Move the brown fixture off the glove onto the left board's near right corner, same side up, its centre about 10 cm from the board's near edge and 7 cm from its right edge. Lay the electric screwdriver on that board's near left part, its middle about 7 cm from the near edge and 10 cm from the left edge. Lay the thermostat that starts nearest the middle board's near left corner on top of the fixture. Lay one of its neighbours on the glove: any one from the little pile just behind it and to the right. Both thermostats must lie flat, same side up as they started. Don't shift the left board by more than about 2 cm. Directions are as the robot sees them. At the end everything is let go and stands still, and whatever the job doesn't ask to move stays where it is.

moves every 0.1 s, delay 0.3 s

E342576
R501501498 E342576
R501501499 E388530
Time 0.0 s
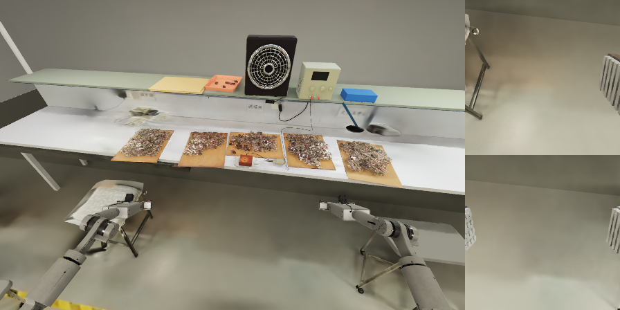C539 R613688388503565576600499496083e611637252 L392691390501568573600501498082e389636256 E491544

E458503
E493501
R501501499
hold
B505501501
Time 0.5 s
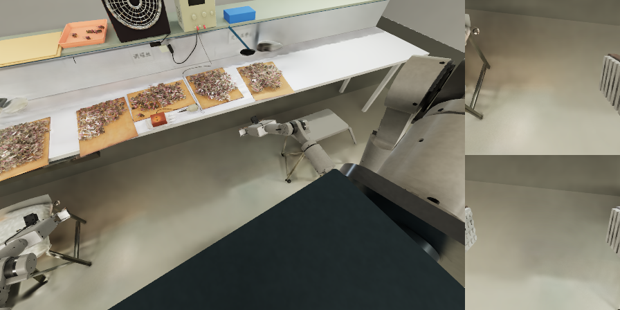C554 R519678423463565566587499550082e589626306 L330681309462568563586501551082e398626193 E469554

B510501503
B514502504
B517503506
B517504506
B518504506
B518504506
B518503507
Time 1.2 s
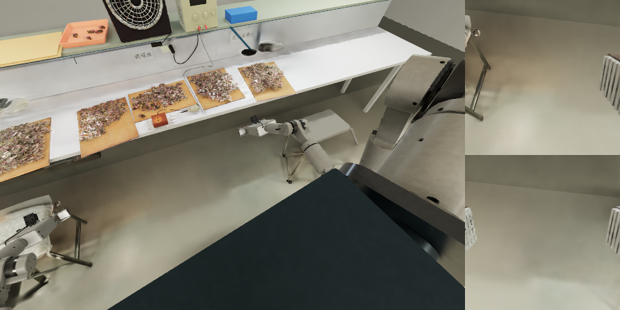C555 R514680424462565566587499550082e585629307 L326683309462568563586501552082e395628194 E469554

B518503507
B518503507
B518504507
B518504506
B518504506
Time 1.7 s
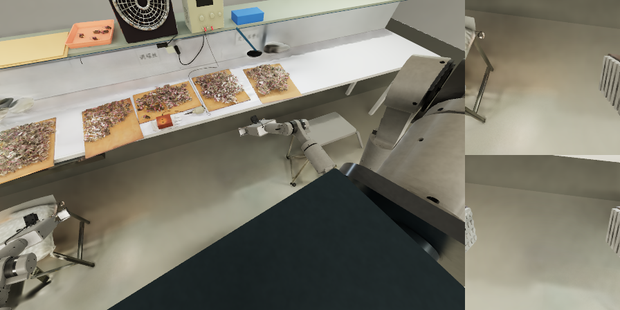C554 R514681424462565566587499550082e585629308 L326684309462568562586501552082e395629193 E469554

B517504506
B517504507
B517504507
B518504507
B518503507
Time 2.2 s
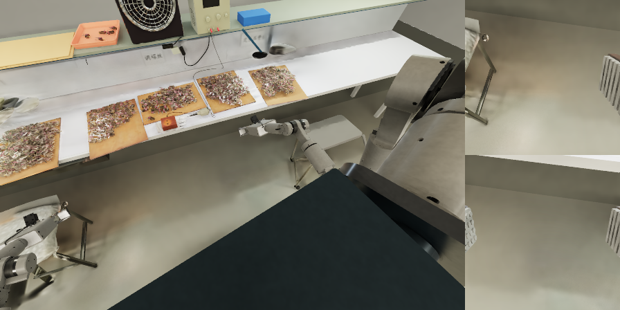C554 R517681426463565566587499550082e588629309 L329684312462568563586501551082e396629196 E469554

B518503506
B518503506
B518504506
B518504507
B518504507
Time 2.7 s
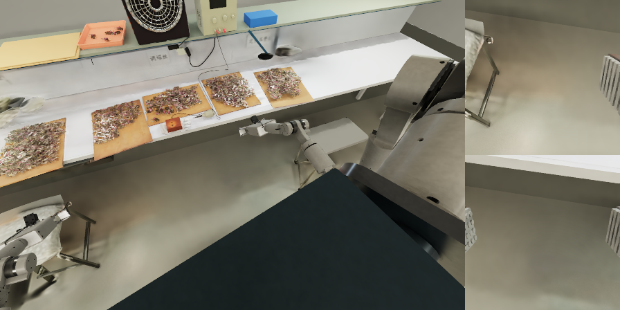C554 R516678425463565566587499549082e585627308 L327682311462568563586501551082e394627195 E469554

B518504507
B518504507
B518504506
B518503506
B517503506
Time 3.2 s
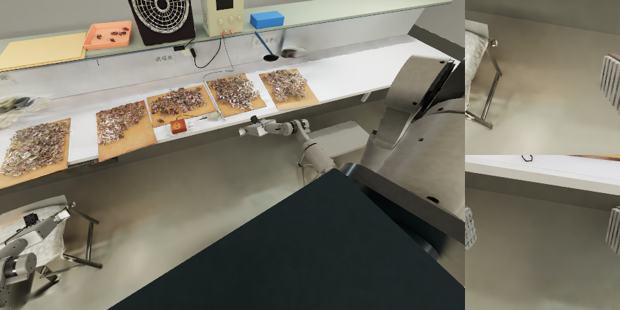C555 R516680424462565566587499550082e587629308 L328683310462568563586501552082e396628194 E469554

B517503507
B517504507
B518504507
B518504507
B518504506
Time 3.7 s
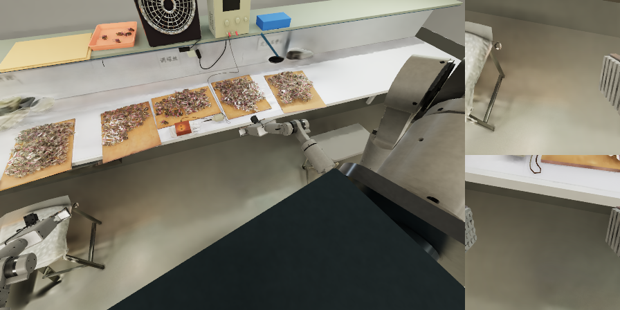C554 R515683425463565566587499549082e585632308 L326686312462568563586501551082e393632196 E469554

B518504506
B518503506
B518503507
B518503507
B518504507
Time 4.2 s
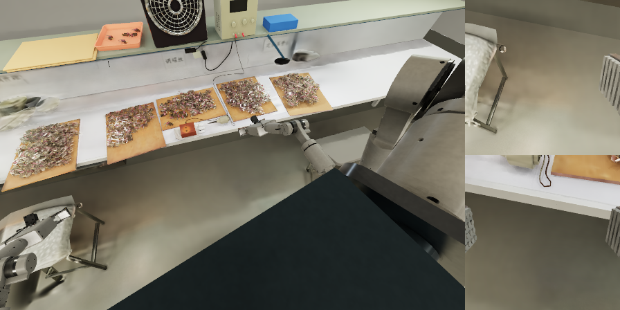C556 R518678421463565566587499550082e588627304 L329681307462568563586501551082e397627191 E469554

B518504507
B518504506
B518504506
B518503506
B518503507
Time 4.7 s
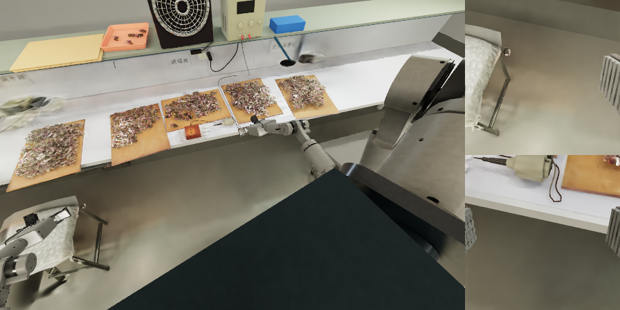C555 R515679423462565566587499550082e586628307 L327683308462568563586501552082e395628193 E469554

B518503507
B518504507
B518504507
B518504506
B517504506
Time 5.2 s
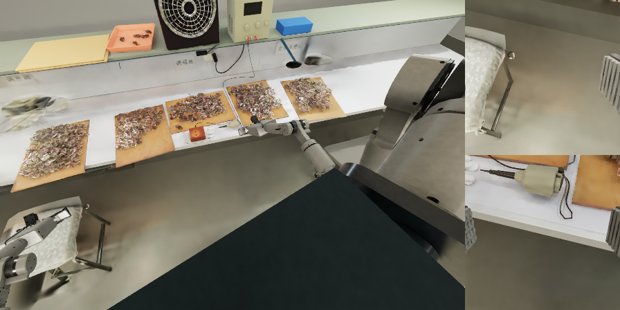C555 R517679423463565566587499549082e587628306 L328683310462568563586501551082e395628193 E469554

B517504506
B517504507
B518503507
B518503507
B518503507
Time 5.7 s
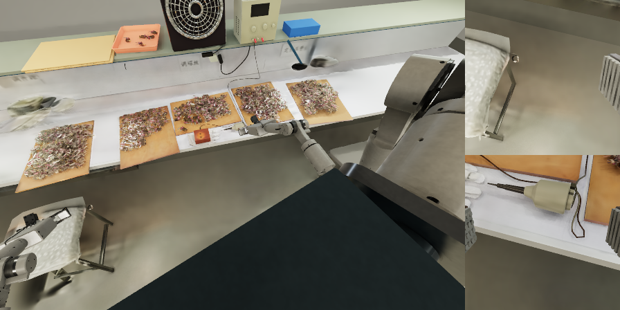C554 R516677426463565566587499550082e587626309 L328680311462568563586501552082e396625195 E469554

B518504506
B518504506
B518504506
B518503507
B518503507
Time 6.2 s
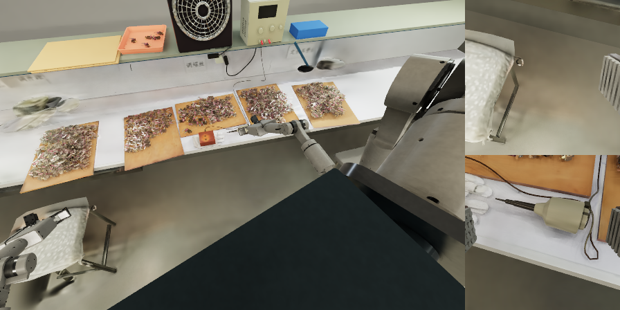C555 R515680425463565566587499550082e585629308 L327683310462568563586501551082e395629194 E469554

B518503507
B518504507
B518504506
B518504506
B518504506
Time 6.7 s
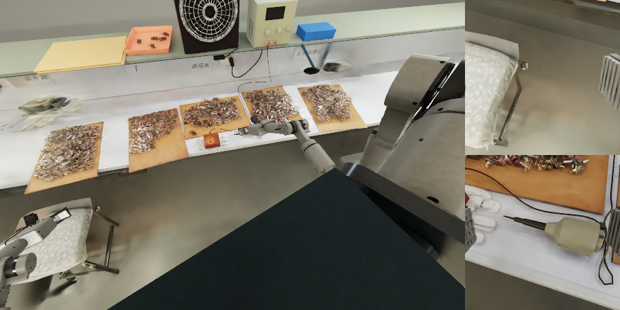C555 R516686423463565566587499550082e586635307 L328689309462568563586501551082e395635193 E469554

B518503507
B518503507
B518503507
B518504506
B518504506
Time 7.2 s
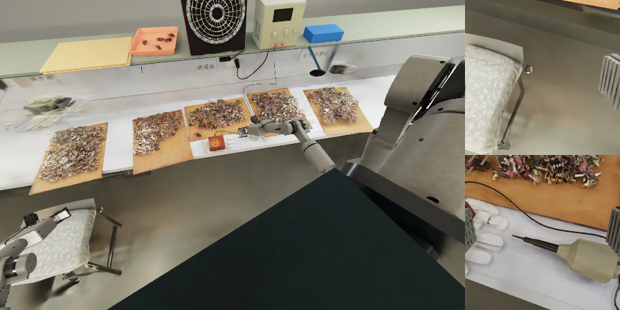C555 R516678424463565566587499550082e587626308 L328681310462568563586501551082e396626194 E469554

B518504506
B518503507
B518503507
B518503507
B518504507
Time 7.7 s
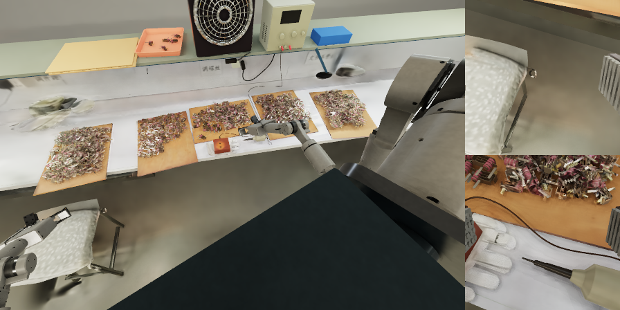C554 R521682428462565566587499550082e592630312 L333685313462568563586501552082e401630197 E469554

B518504506
B518504506
B518504507
B518503507
B518503506
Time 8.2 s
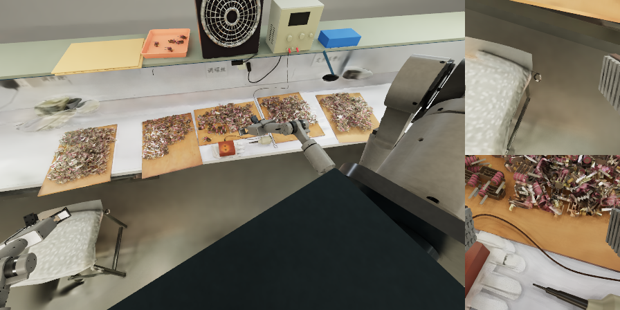C555 R517681426463565566587499549082e586630308 L328685313462568563586501551082e395630196 E469554

B518503507
B518504506
B517504506
B517504507
B518503507
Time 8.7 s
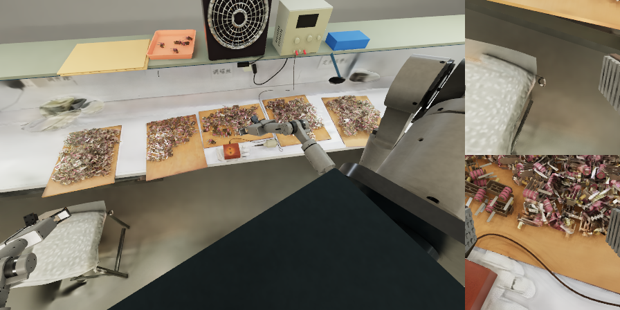C556 R516684422462565565586499551082e589633306 L330687304461568562585501553082e400632190 E469554

B518503507
B518503507
B518504506
B518504506
B518504506
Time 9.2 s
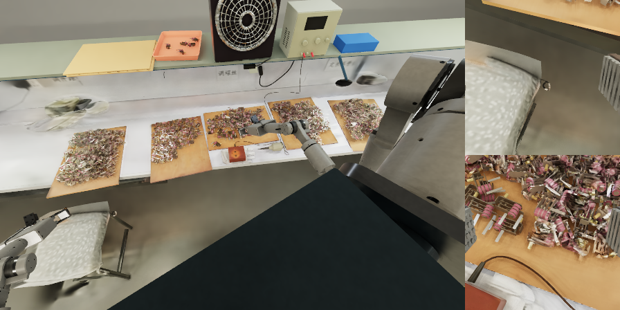C553 R517676427463565566587499549082e587625310 L328680313462568563586501551082e396625197 E469554

B518503507
B518503507
B518503507
B518503507
B518504506
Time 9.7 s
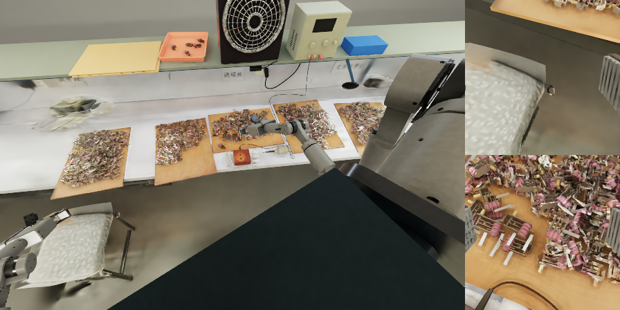C555 R516681427462565566587499550082e587629310 L328684312462568562586501552082e396629196 E469554

B518504506
B518504506
B518503507
B518503507
B518503507
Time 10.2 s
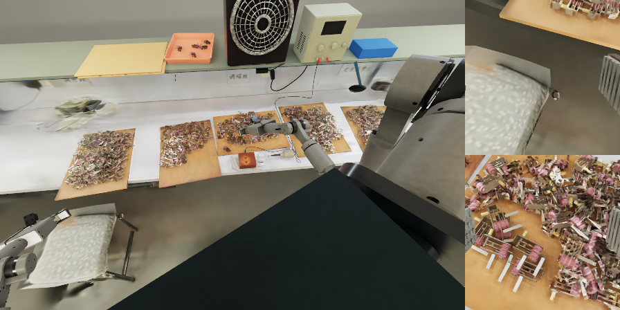C555 R515678425462565566586499550082e587627309 L328681310462568562585501552082e397627194 E469554

B518504507
B518504506
B518504506
B518503506
B518503506
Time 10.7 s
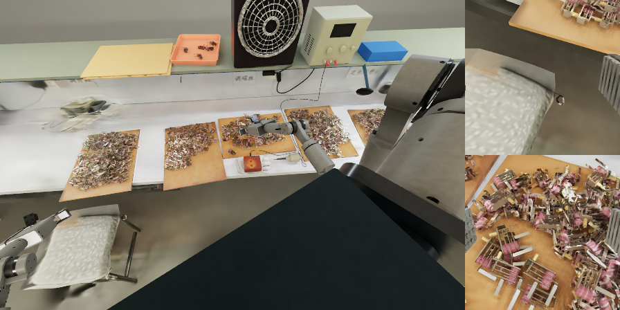C555 R509679424463565566587499550082e580628307 L321682310462568563586501551082e389627194 E469554

B518503507
B513503505
B508502503
hold
hold
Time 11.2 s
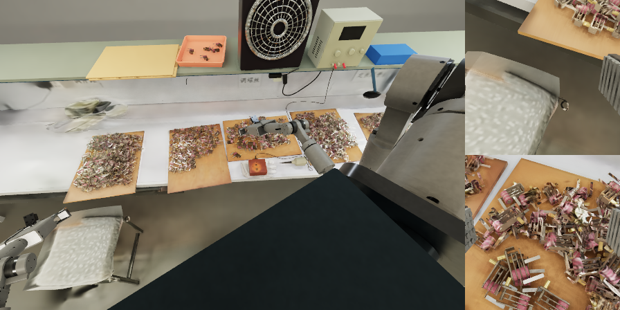C554 R519674423464565566587499549082e589623304 L329677311463568563586501550082e396622194 E469554

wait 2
R495499497500497499500e503499504
R483498487499490496500e509497513
R471499474497482491500e516493526
R468501460496475485500e522489538
R477505448496470480500e527483546
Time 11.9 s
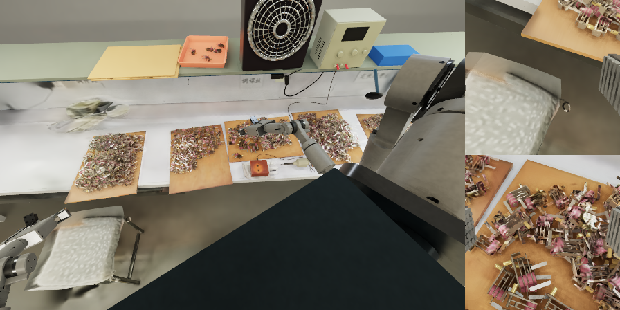C555 R511683416460569560582497558082e590628311 L327685308462568563586501551082e395630192 E469554

R497511440496467476500e530477550
R522515440496467473500e530471551
R547516446496470470500e527467550
R563512456497474470500e523466545
R567507469498479473500e519468537
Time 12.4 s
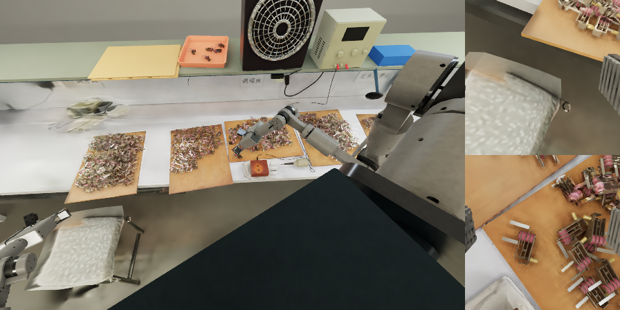C555 R508688389465588532537481591082e601620329 L327685308462568563586501551082e395630192 E469554

R559502481499485478500e514473528
R537499491499492487500e508483517
R513499497499497496500e503494506
R502499501
hold
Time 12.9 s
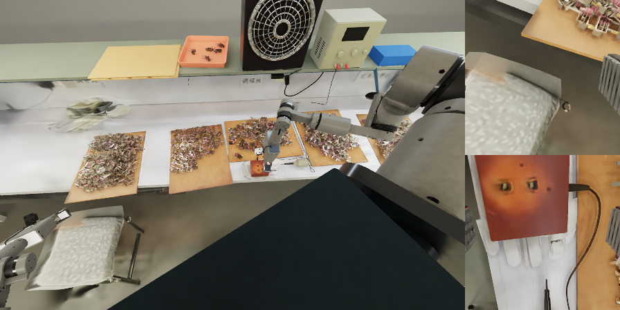C555 R538692372499598521495479598082e611606346 L327685308462568563586501551082e395630192 E469554

hold
hold
R499506499
R498512498
R498509498
R498509498
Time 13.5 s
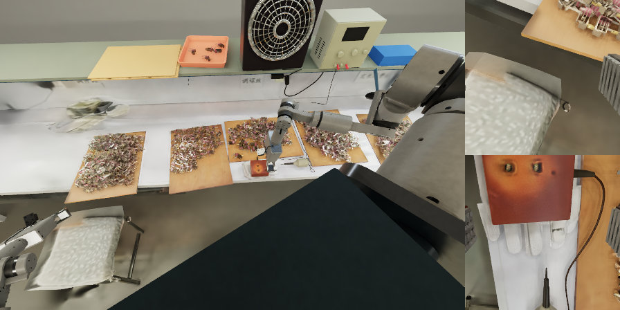C555 R538692373498598521495479598082e612606347 L327685308462568563586501551082e395630192 E469554

R497512499
R498509498500499500500e497500502
R500509499e498498503
R501510500
R500507500
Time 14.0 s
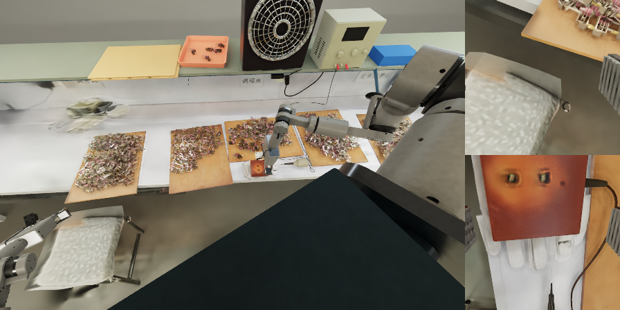C555 R537698371498598520493479598082e610608345 L327685308462568563586501551082e395630192 E469554

R500506500
R500508500
R500508499
R500505502
R500503505
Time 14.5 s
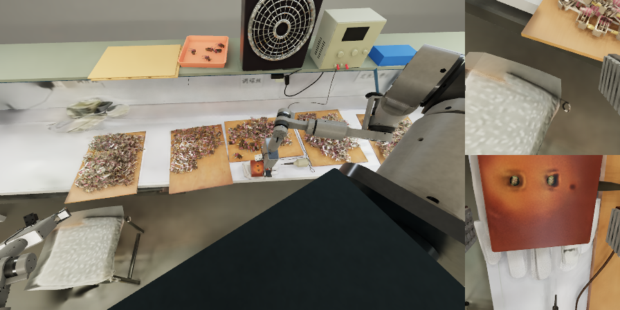C555 R536702372498598521494479598082e610608345 L327685308462568563586501551082e395630192 E469554

R500501504e498496506
R500500504e498496507
R500499506
R500500504
R499500502
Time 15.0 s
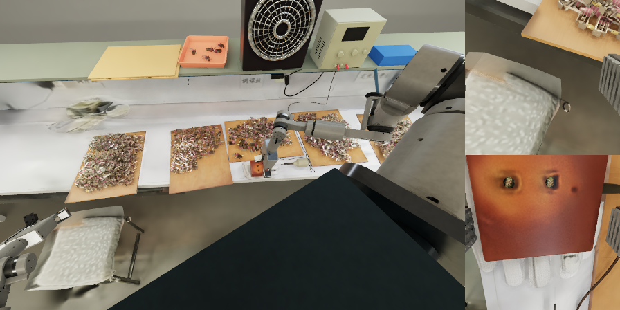C555 R537704374498598521493479598082e609608346 L327685308462568563586501551082e395630192 E469554

R499500502498500499500
R500501501495500499500
R500502501494500500500
R500503502494500500500
R500503501494501499500
